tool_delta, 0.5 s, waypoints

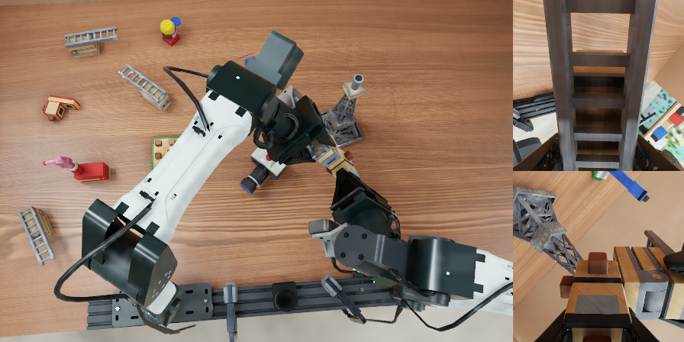R 153 676 202, -20 40 89, -69 -71 16, 31. L 104 650 248, 68 72 -15, 70 -58 42, 31. Camera 883, -1 95 31, 100 1 0

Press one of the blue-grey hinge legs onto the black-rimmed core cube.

R496500499499499499484 L496500499500520500485
